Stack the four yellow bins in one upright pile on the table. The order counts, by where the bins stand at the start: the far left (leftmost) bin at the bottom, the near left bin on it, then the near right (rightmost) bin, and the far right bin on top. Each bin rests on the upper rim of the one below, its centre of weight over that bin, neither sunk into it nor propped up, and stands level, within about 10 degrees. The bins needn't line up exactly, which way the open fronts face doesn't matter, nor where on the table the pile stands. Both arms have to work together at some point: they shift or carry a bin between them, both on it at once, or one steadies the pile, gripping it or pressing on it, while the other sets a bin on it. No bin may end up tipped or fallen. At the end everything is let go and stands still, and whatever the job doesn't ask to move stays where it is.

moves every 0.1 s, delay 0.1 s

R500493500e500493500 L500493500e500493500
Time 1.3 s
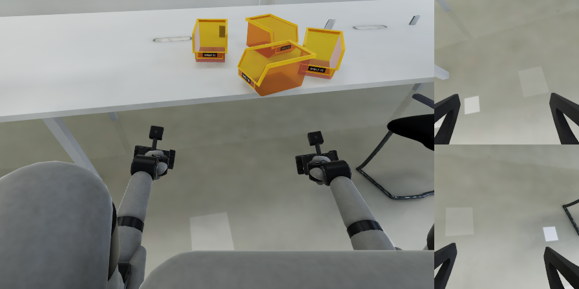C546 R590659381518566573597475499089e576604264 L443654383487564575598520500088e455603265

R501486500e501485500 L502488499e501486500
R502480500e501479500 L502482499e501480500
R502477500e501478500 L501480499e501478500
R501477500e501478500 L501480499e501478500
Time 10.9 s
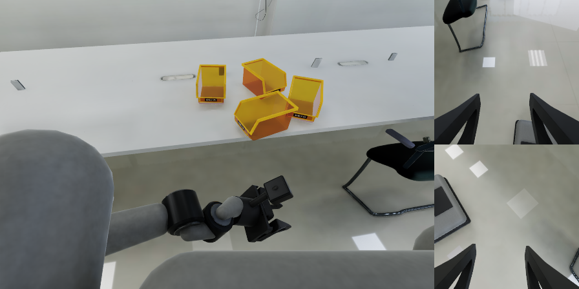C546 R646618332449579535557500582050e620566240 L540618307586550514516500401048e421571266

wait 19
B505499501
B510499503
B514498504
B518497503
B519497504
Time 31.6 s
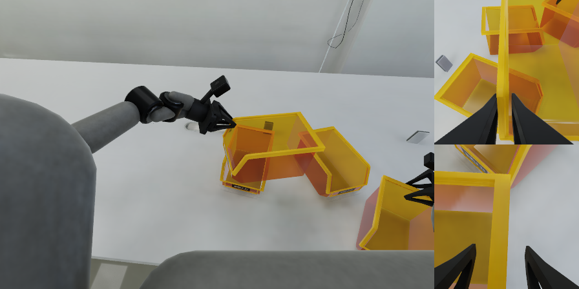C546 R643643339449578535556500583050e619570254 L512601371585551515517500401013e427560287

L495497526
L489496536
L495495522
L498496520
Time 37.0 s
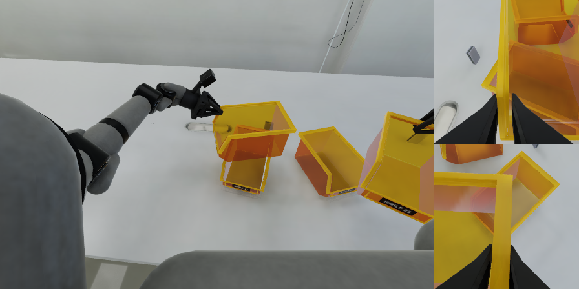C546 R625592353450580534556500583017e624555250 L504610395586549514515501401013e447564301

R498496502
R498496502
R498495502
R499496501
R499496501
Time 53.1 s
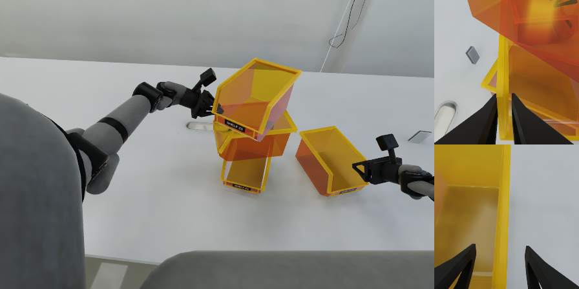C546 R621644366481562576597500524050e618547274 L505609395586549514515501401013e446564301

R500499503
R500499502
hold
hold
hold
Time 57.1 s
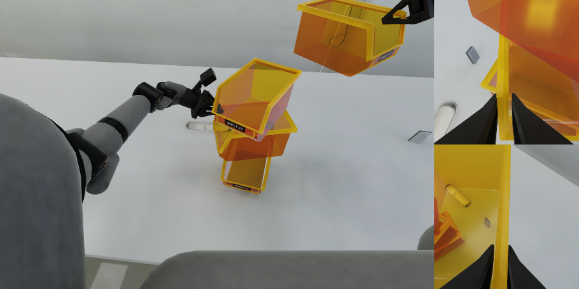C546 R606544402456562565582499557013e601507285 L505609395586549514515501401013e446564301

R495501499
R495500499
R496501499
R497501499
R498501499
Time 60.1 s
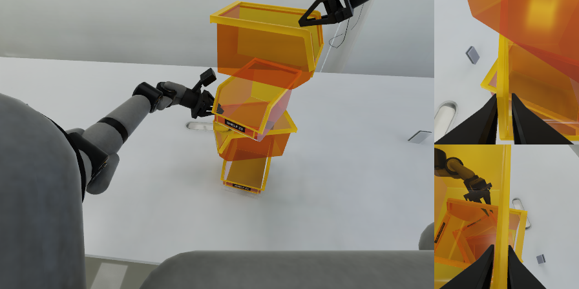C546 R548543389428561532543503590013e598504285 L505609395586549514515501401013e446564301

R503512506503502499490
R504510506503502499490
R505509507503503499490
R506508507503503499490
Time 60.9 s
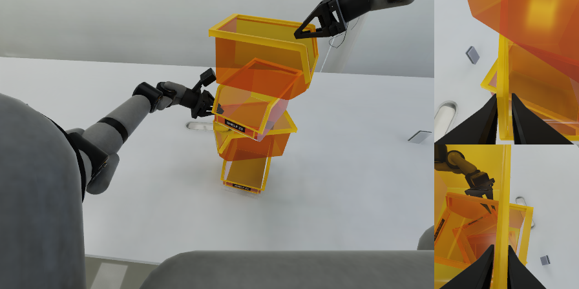C546 R547548389427561531541503591013e599506286 L505609395586549514515501401013e446564301

R506506507503504499490
R506506507502504499490
R507506506502503499490
R507506506502503498490
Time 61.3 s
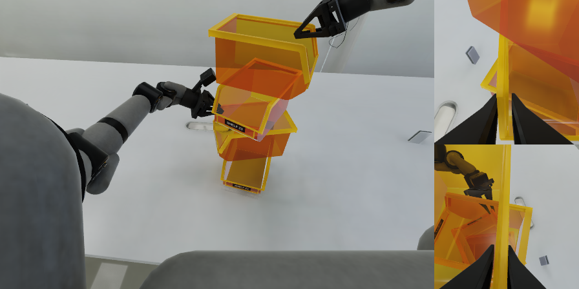C546 R547548389427561532542502591013e599506286 L505609395586549513515501401013e446564301

R506506505501503499490
R504505503
R503505502
R502504501
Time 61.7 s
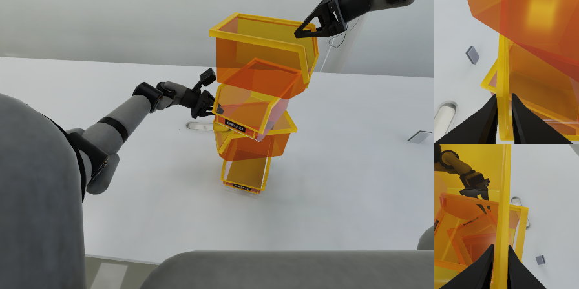C546 R548548390428561534543500590013e599506286 L505609395586549513515501401013e446564301

R501504500
R501504500
R501503500
R501503500
R500503500
R500503500500500499539 L500499500500499500538
R500503500500500499539 L500499500500499500538
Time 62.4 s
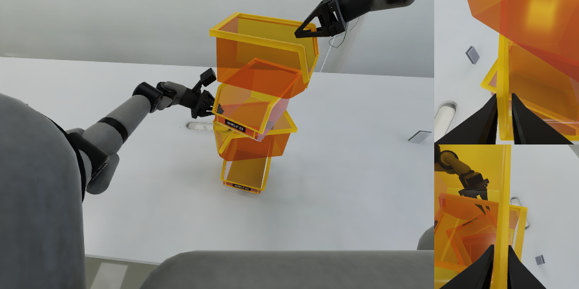C546 R548548390429561535544500590019e599506286 L505609395586550513515501401018e446564301

R500502500500500500531 L500499500500500499531
R500499500500500500510 L502493503501500499511
L502494503
L502495503
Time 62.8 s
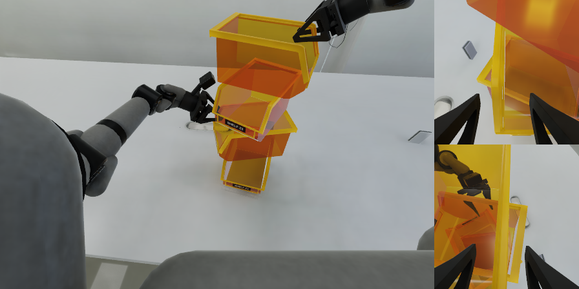C546 R549549390429561535544500590050e600506286 L504611394585550513515499401048e446564300

L502497501
hold
R502489497 L495500499
R505477495500499501500 L488501499
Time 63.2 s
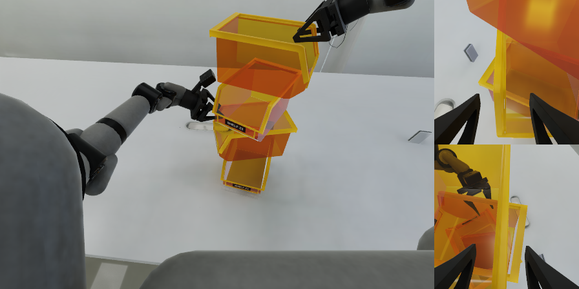C546 R549549390429562535545501589050e600506285 L504610394586550513515500401048e445564300

R506466493 L480500498
R509463490500497501500 L476499496
R507472491 L481499496
R515481487499497501500 L482500495
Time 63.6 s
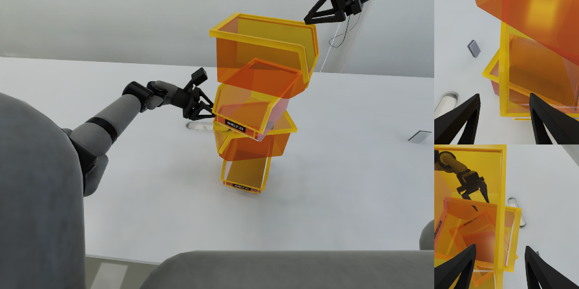C546 R553536389430561537545498589050e601503282 L496608394585550514516500401048e442563298

R524488482498497501500 L480500493
R526490482 L478500494
R519494483499497502500 L483499493
R514497483499496501500 L490499491
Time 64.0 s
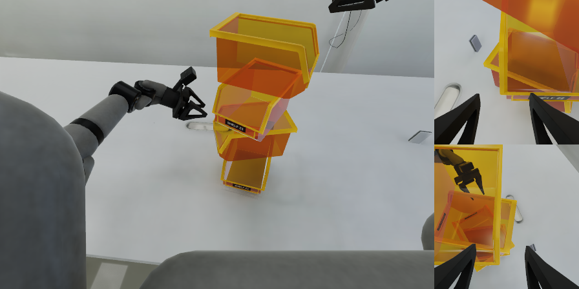C546 R564531385430561537546498589050e604503277 L490606392586550514516500401048e438562296

R514499485498497501500 L492500492
R511499487498497501500 L492503493
R505499489499497501500 L494504494
R503500490499497501500 L496504494
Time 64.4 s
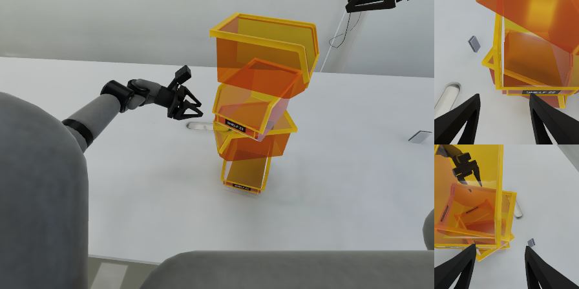C546 R570531382430560538546498589050e607504274 L487604390586549514515501401048e434561294

R503501490498497501500 L498503494
R503500490498497501500 L498503494
R502500490498496501500 L497504495
R502500491498496501500 L497504495
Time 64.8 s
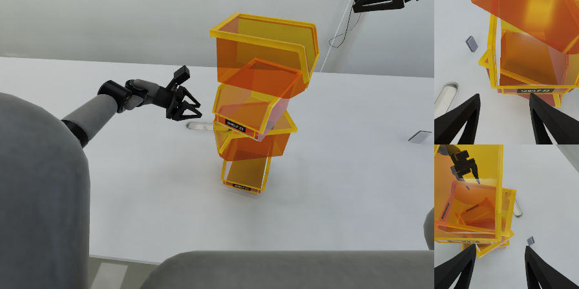C546 R572531380430560537546498589050e609505272 L487604388586549513515501401048e433561293

R503501491498497501500 L497504495
R501500493499497501500 L498504497
R498500493499497501500 L498505499
R496501494498497500500 L499505499
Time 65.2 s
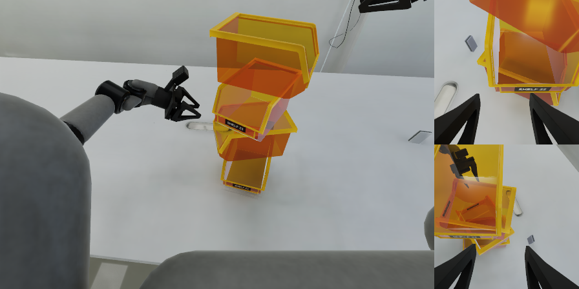C546 R574531380430560538546498589050e610505271 L486603387586549513515501401048e431561292

R496501494498497500500 L499505499
R496501495498497501500 L499505499
R497501495498497501500 L499504499
R498501496 L500503499
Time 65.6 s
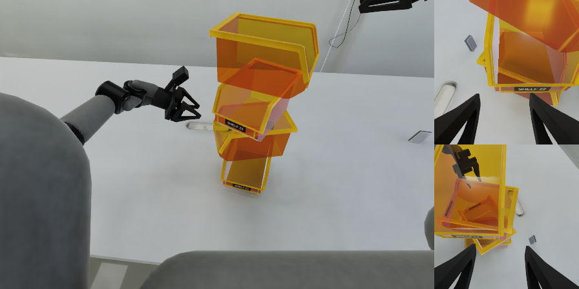C546 R574531379429560536544500590050e610505271 L487604387586550513515500401048e431561292

R498501498 L499502500
R499501499
hold
hold
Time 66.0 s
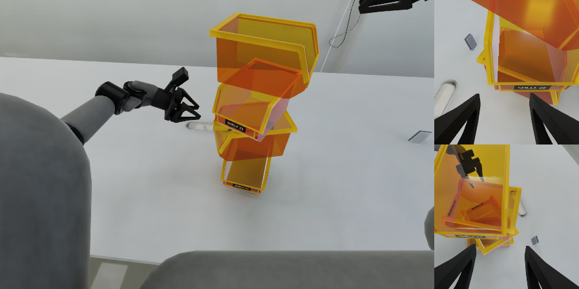C546 R573531378428560535544500590050e610505271 L486604387586550513515500401048e431561291

hold
hold
hold
hold
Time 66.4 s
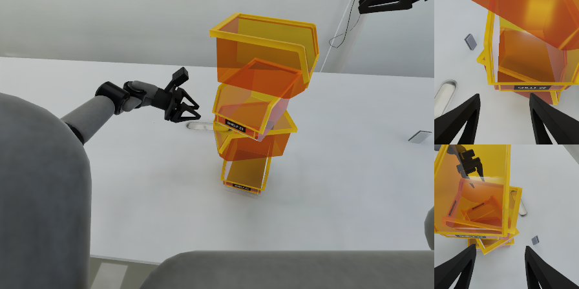C546 R573531378428560534543500590050e610505271 L486604387586550513515500401048e431561291

hold
hold
hold
hold
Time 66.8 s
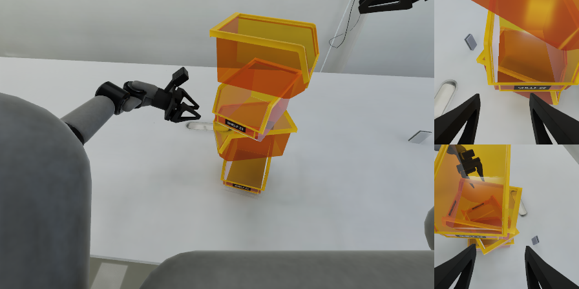C546 R573531378428560534543500590050e610505271 L486604387586550513515500401048e431561291

hold
L500502500
hold
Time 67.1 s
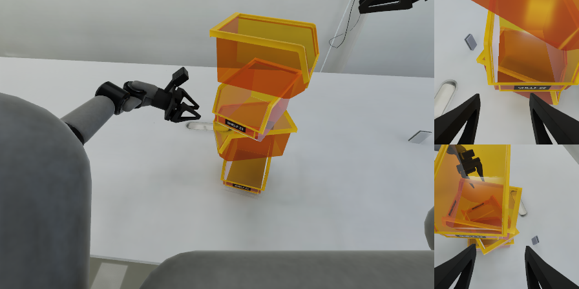C546 R573531378428560534543500590050e610505271 L486604387586550513515500401048e431561291

done
